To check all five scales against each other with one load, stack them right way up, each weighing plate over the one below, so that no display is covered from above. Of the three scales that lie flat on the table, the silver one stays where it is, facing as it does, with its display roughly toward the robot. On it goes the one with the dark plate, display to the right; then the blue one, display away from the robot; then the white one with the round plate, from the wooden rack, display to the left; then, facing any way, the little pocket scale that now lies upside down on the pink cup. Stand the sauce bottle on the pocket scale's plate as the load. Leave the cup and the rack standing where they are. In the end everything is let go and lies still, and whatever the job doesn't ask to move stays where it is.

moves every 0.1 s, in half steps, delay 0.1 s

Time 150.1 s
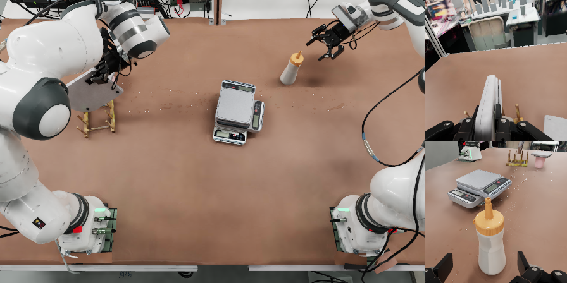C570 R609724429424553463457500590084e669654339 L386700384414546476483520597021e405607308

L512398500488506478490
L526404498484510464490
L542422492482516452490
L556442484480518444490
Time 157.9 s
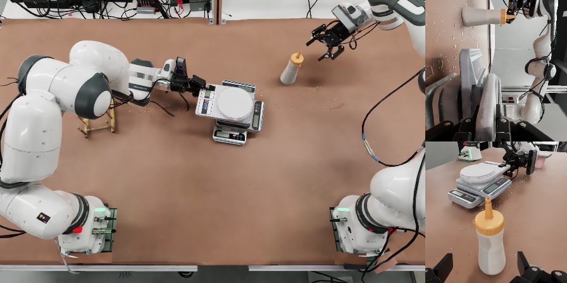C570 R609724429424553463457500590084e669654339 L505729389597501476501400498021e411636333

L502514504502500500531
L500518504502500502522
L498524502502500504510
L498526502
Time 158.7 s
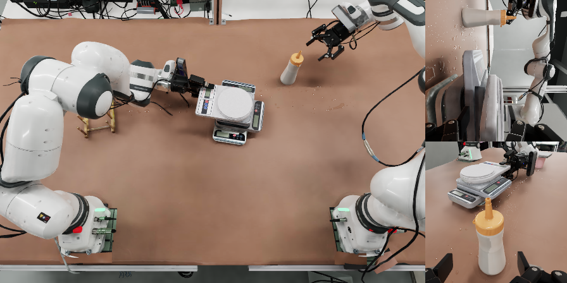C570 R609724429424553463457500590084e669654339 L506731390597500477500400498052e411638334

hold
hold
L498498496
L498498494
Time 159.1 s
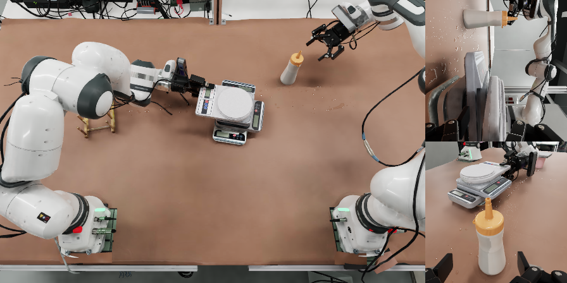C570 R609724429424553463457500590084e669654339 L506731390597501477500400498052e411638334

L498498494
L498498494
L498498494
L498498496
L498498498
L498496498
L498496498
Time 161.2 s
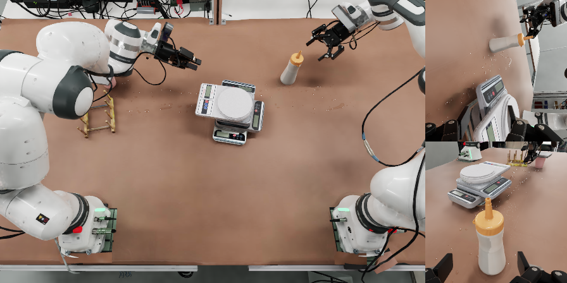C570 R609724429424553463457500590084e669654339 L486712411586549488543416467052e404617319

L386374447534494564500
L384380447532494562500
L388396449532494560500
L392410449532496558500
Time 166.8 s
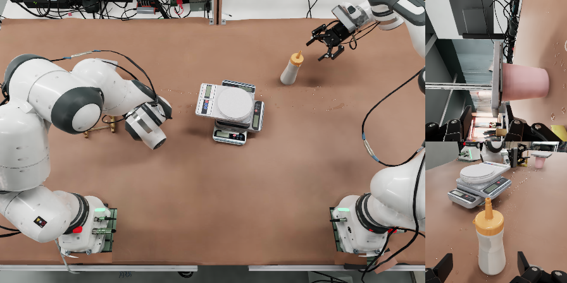C570 R609724429424553463457500590084e669654339 L388734401434498575500600502037e415621319

L494510528494506500495
L500510522494506500500
L502510520494508500500
L502510518494508500500
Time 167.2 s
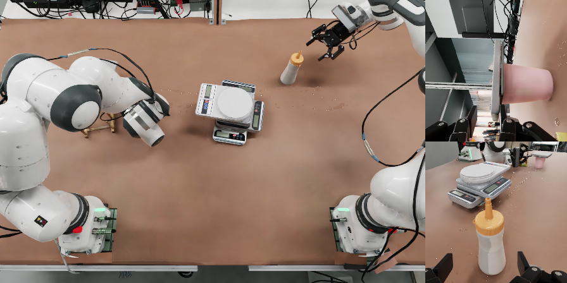C570 R609724429424553463457500590084e669654339 L387734403434498575501600503032e414621320

L500510518494508500500
L496508514494504502500
L492506508
L494504504
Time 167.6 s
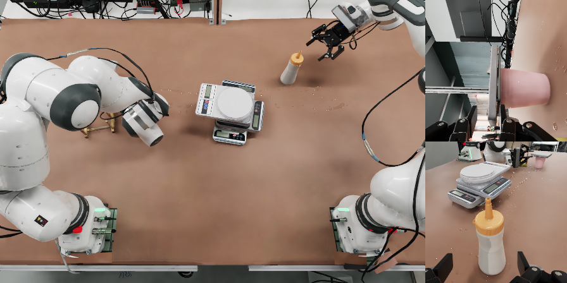C570 R609724429424553463457500590084e669654339 L388735405436500576500600500032e413621320

hold
L502500500500502500494
L504500500500502500494
L502500498500500500495
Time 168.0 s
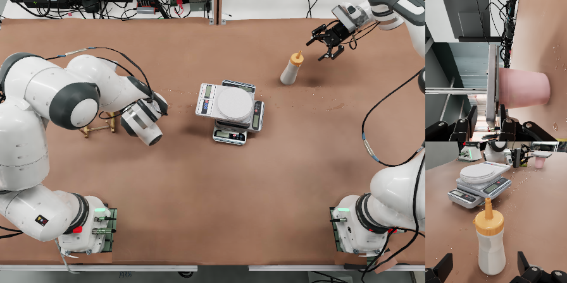C570 R609724429424553463457500590084e669654339 L387735405436500577500600500026e413621321

hold
hold
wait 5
L500500498502500500473
L500500498502500500473
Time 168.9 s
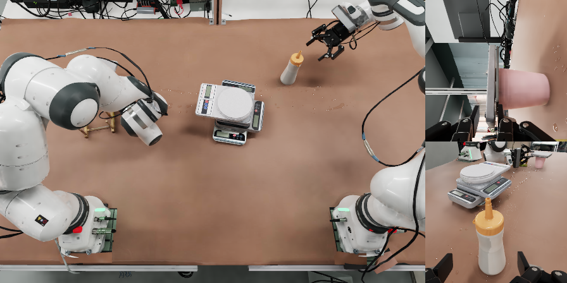C570 R609724429424553463457500590084e669654339 L387735405436500577500600500025e413621321

L500500498502500500475
L500500498502500500486
L500500498502500500486
L500500498502500500486
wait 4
L500492498
L500486498
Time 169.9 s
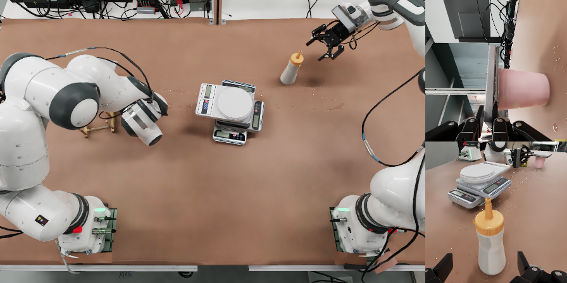C570 R609724429424553463457500590084e669654339 L387735405436500577500600500013e413621320

L500462498
L500440500
L500440500
L498442500
L498452500
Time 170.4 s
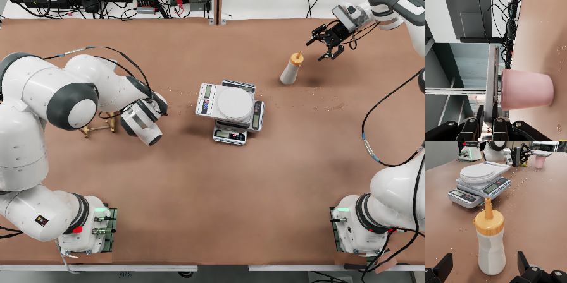C570 R609724429424553463457500590084e669654339 L388732405436500577501600501013e412620319

L498464500
L498470500
L498474500
L498474500
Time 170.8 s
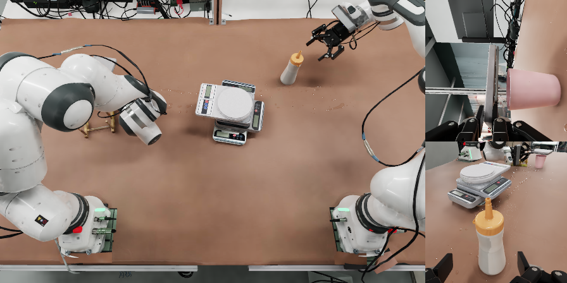C570 R609724429424553463457500590084e669654339 L388730405436499577500600501013e411618318

L498480500
L498488500
hold
L498506500
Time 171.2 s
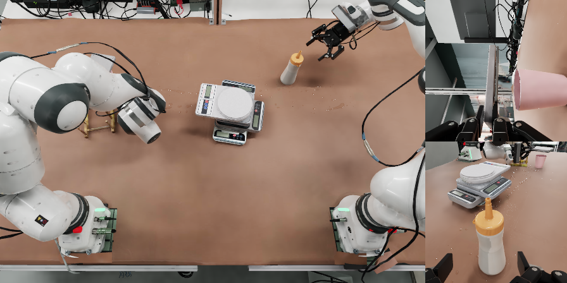C570 R609724429424553463457500590084e669654339 L388726405436499577500600501013e410615316

L498510500
L498508502
L498506502
L498506502
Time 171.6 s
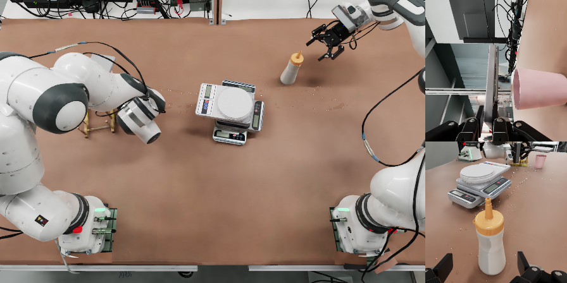C570 R609724429424553463457500590084e669654339 L387727404436500577500600500013e410615316

L498506502
L498506502
L498506502
L498506502
L498506502
L500506502
L500504502
L500504504
L500504504
L502502504
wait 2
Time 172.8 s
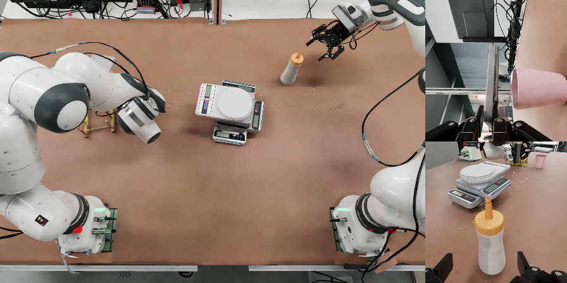C570 R609724429424553463457500590084e669654339 L387728405436500577500600500013e410616317

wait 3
L500488498498500502490
L500478498
L508450496490502510490
L514422492482502518490
L532398484474504530490
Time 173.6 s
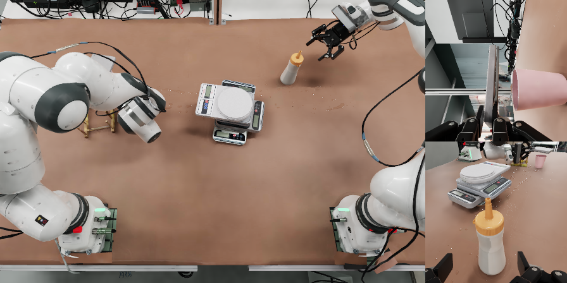C570 R609724429424553463457500590084e669654339 L388726406436500577496600497013e409614315

L548386474466508538490
L566396460460510542490
L576412451458512546490
L580430447458512548490
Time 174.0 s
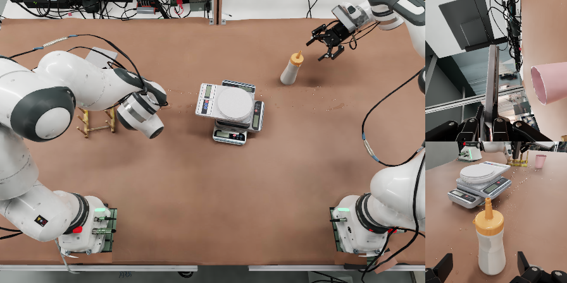C570 R609724429424553463457500590084e669654339 L396713404437500578475595480013e407608307

L582446449458512550490
L582458451460512552490
L582464453462512554490
L582466453464512556490
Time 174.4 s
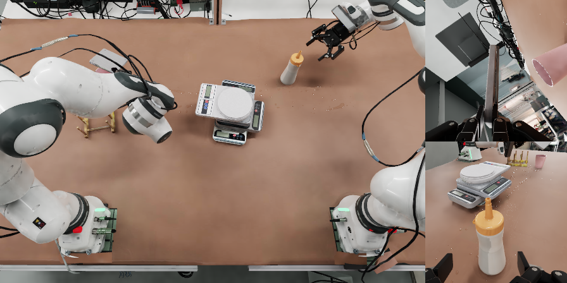C570 R609724429424553463457500590084e669654339 L408709399441502581451579462013e407604301

L584466453464510558490
L588468455466510558490
L590470459466510558490
L594474461468510558490
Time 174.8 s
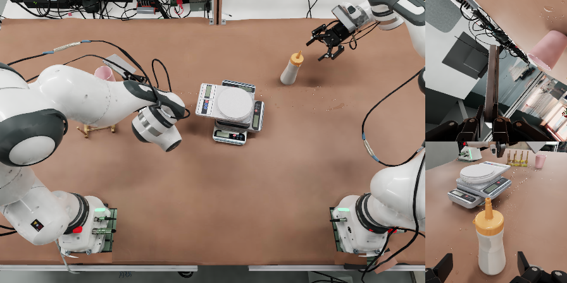C570 R609724429424553463457500590084e669654339 L421707393444502583430553452013e410604298

L594478461468508558490
L598482461470508558490
L602488463470508560490
L608492463470508560490
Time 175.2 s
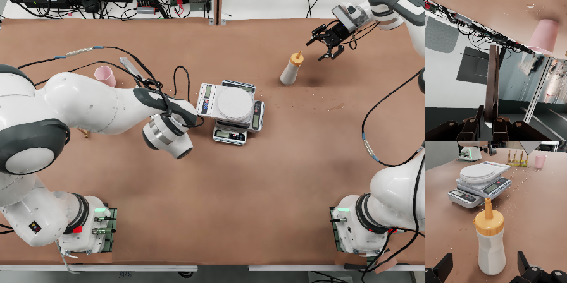C570 R609724429424553463457500590084e669654339 L435705387448502585417522449013e413604295

L610496463470508560490
L614496461472506560490
L616496461472506562490
L620494461472506562490
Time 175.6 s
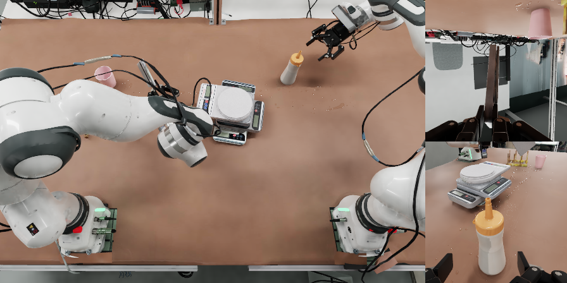C570 R609724429424553463457500590084e669654339 L450705382451502587413488452013e419607295

L622496461472508562490
L626494459474506562490
L630494459474506562490
L636494457474506562490
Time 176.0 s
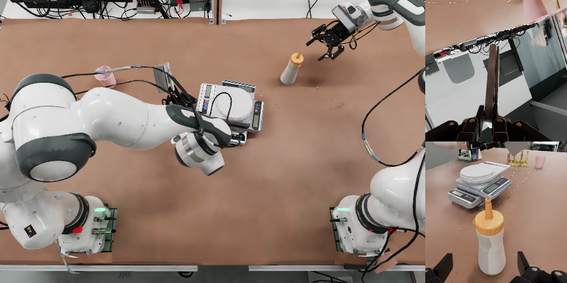C570 R609724429424553463457500590084e669654339 L469705376456501590420455461013e426612295

L640496455474506562490
L646496455476506562490
L650496455476506562490
L656498455478506562490
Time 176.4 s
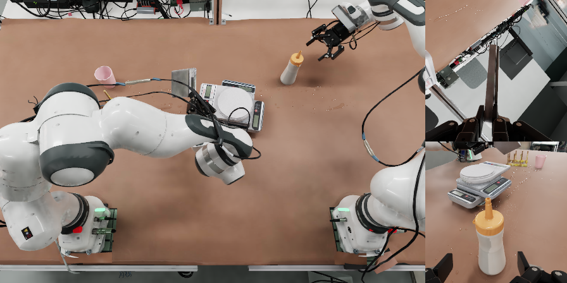C570 R609724429424553463457500590084e669654339 L489705370460502591437427474013e434620293

L660500455478506562490
L662504457480506562490
L664508459482508562490
L658516465484508560490
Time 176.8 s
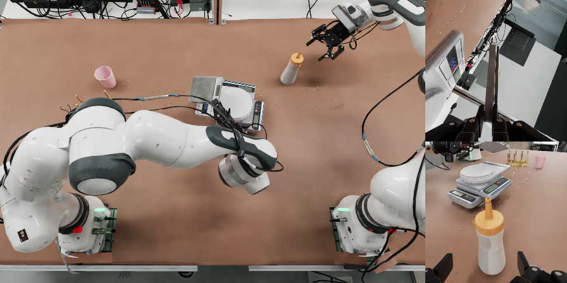C570 R609724429424553463457500590084e669654339 L511707362462504593462408489013e444631290

L650522467488510558490
L630532475492508552490
L612536479494506546490
L584538487500504536490
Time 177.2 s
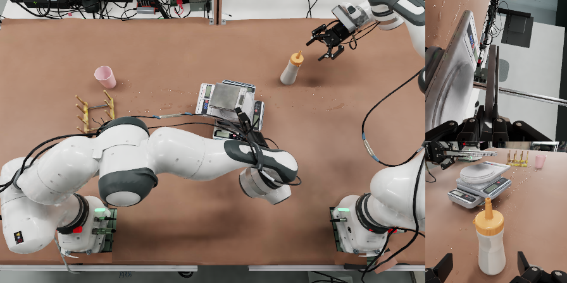C570 R609724429424553463457500590084e669654339 L528713357466506594484401500013e452644287

L564536494502504530490
L544522500506504520490
L532508502508504514490
L524490504510504508490
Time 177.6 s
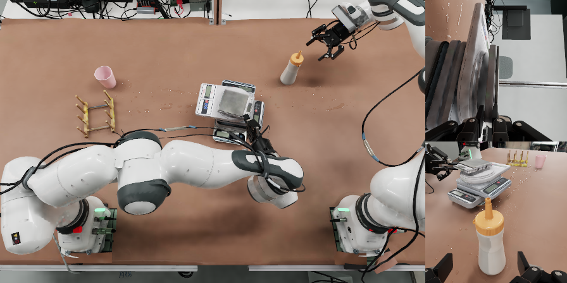C570 R609724429424553463457500590084e669654339 L535723356466505594498400505013e457657284

L522478502510504506490
L522476502510504506490
L520476500510504506490
L520476500510506506490
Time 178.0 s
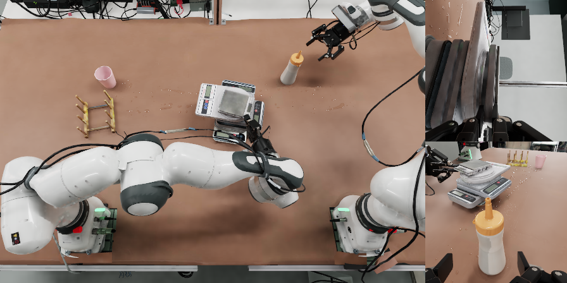C570 R609724429424553463457500590084e669654339 L535723356465505594498400505013e457660284

L520476498510506506490
L516478498510504504490
L510484498506502502490
L504492500
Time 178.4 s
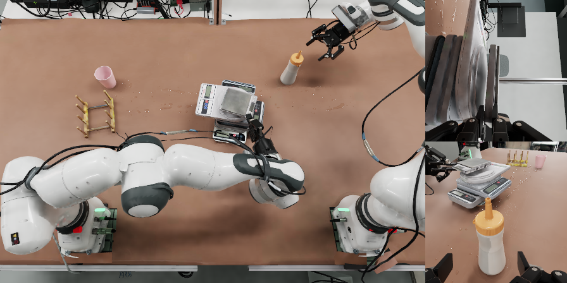C570 R609724429424553463457500590084e669654339 L538721356467501594500400501013e458660283

hold
L498500504
L498500504
hold
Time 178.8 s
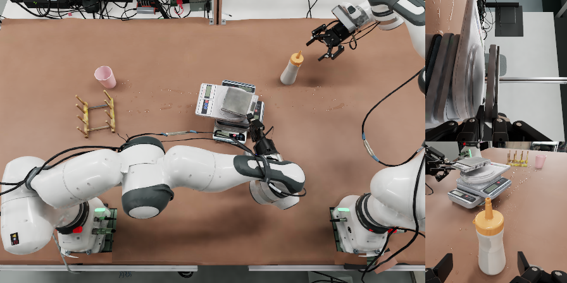C570 R609724429424553463457500590084e669654339 L538720356467500594501400500013e458661282

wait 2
L498506500
L498510500
L496516500
L494522500500502500490
L494522498
L496516500
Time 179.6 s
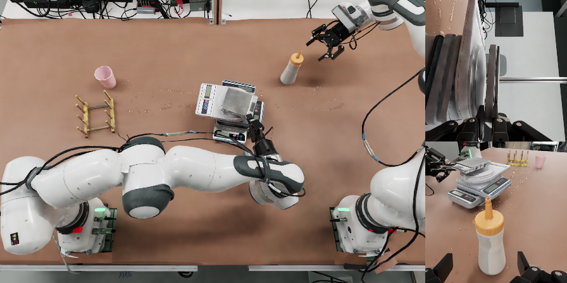C570 R609724429424553463457500590084e669654339 L537722356467500594502400500013e458662282

L498510500
L498504500
hold
L498506500
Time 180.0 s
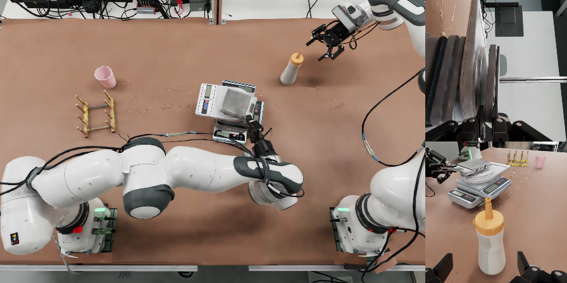C570 R609724429424553463457500590084e669654339 L537723356467500594502400500013e458662282

L500510500
L498514500
L500518500
L500516500500502498526
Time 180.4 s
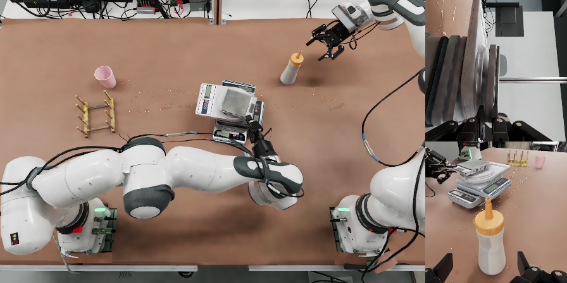C570 R609724429424553463457500590084e669654339 L537724355467500594501400500013e458663282

L500512500500502498526
L502508502500502498526
L502508500498502496516
L500510500
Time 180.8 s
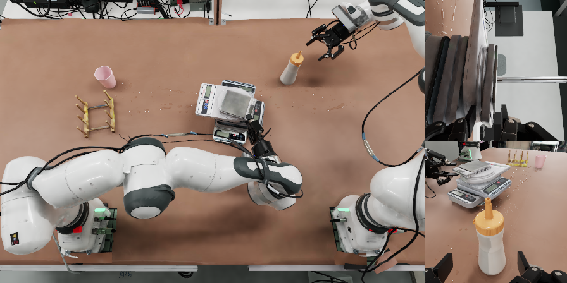C570 R609724429424553463457500590084e669654339 L537724356468499595502400499039e458663283

L500510498
L500510498
L500510498
L500508498
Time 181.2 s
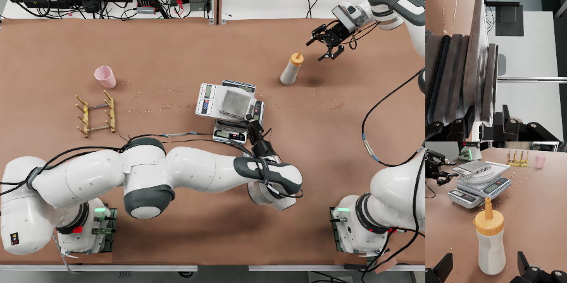C570 R609724429424553463457500590084e669654339 L537724356468499595500400499039e458663283

L498506500
L496504500
L496502500
L496500500
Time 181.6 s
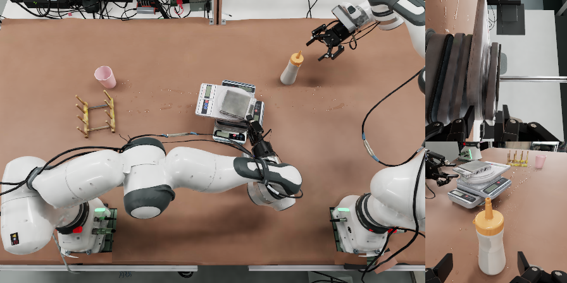C570 R609724429424553463457500590084e669654339 L537725355469500595500400500039e458663283

L496500500
L496500500
hold
hold
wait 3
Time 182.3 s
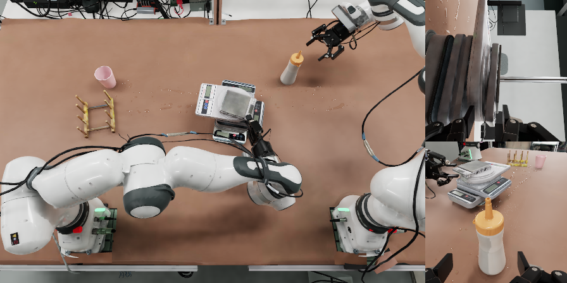C570 R609724429424553463457500590084e669654339 L537725356468500595500400500039e458662283

hold
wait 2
R492504496 L502500496
R484510494 L504500490
R466522486 L510500476
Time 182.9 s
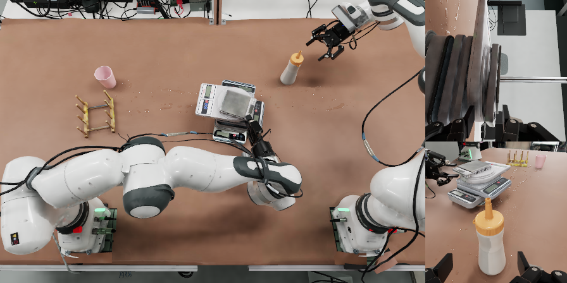C570 R608724428424553463456501590084e669654339 L537725355468501595500400501039e458662282

R452532482 L514500462
R442538476 L522500440
R438540472 L525498422
R442532474 L527490408502496500500
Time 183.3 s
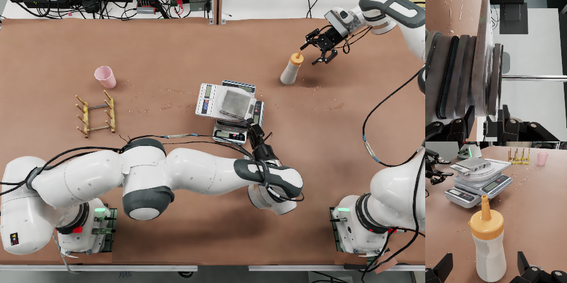C570 R601730426425554462456502590084e668653340 L539726350470503595499400503039e458662280

R448526474 L527484400498494500500
R460516480502502506500 L521486416498494502500
R466510484504502506490 L513490416490492500500
R468506488504502506490 L505496420484492498500
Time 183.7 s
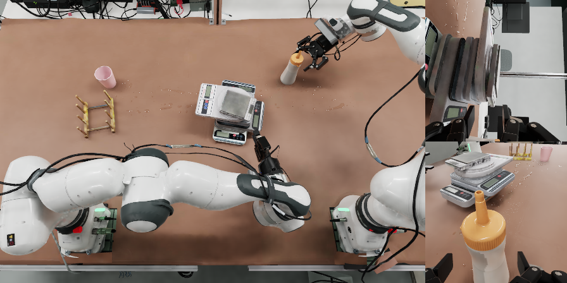C570 R595735422425555462456503590084e668652339 L543723336471506596497400505039e459662274

R474500492504502506490 L500500438486492500500
R480494494504502508495 L498494442486494500500
R486490498504502508495 L496490446486494500500
R488488502504502508495 L496490460488494500500
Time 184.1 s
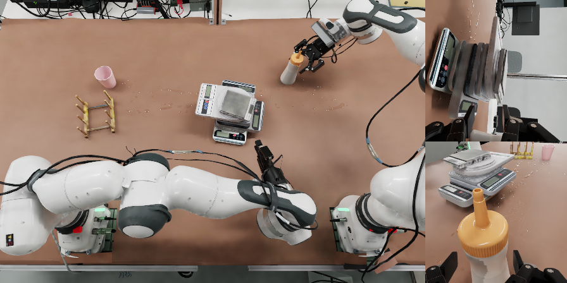C570 R593737421426555462456503590069e668651339 L544724326470516594494401515039e459661271

R490488502502502508493 L494488472492496500500
R490488502502504508493 L494490482494496502500
R492490502502502506460 L492494490
R496492500502502504460 L492496494
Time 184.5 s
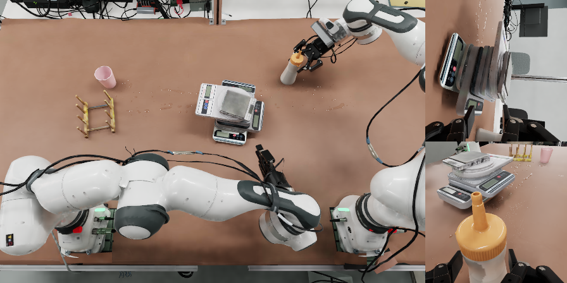C570 R592736422424553463456501590061e668651339 L545723322470521593492402520039e459659271

R500494498502500502460 L492496498
R500496498500500502460 L492496498
R500496500500500500460 L492496498
R498496500500500500460 L492496498
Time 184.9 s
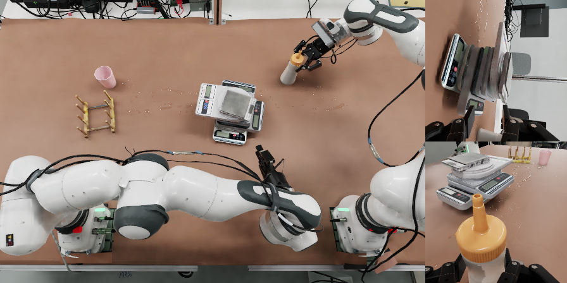C570 R592736421424553463457500590050e669651339 L544723322470521593493402520039e459659271

R498496500 L494496498
R498496500 L496498498
hold
R500496502
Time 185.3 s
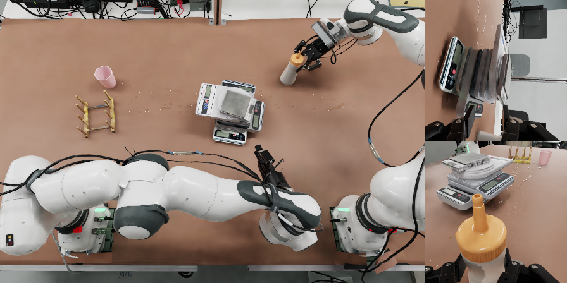C570 R592736421424553463457500590050e669650339 L543723322469521593494402520039e459659270

R500490502
R500484502
R500476502
R500472500
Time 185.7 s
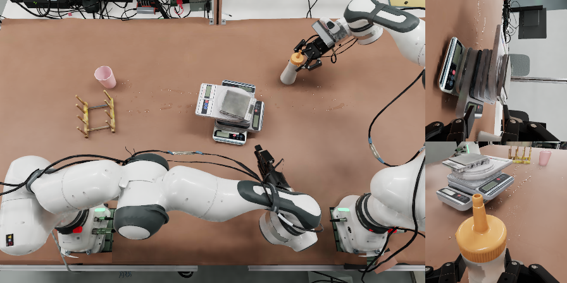C570 R592734422424553464457499590050e668650338 L543723322469521593494402520039e459659270

R502472498
R502474496
R502476494
R502476492
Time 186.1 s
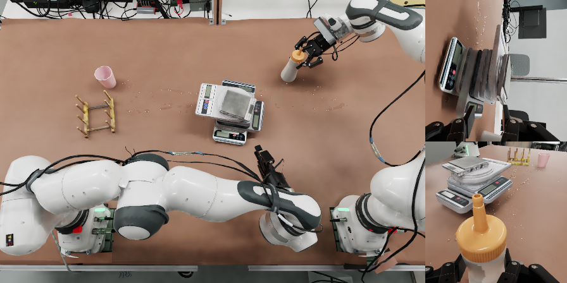C570 R591731423423554465457498590050e668648338 L543723322469520593494402520039e459659270

R502476492494500500490
R502482492494500500490
R502488492494500500490
R502492494494500500490
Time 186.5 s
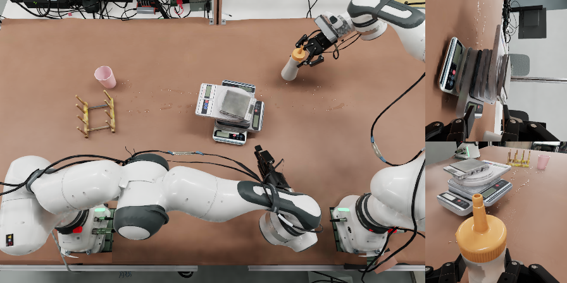C570 R592728422423554465456497590050e669647337 L543723322469520593494402520039e459659270

R502494494492502500490
R502494494494502500490
R502494494494502500490
R502496496
R502496496
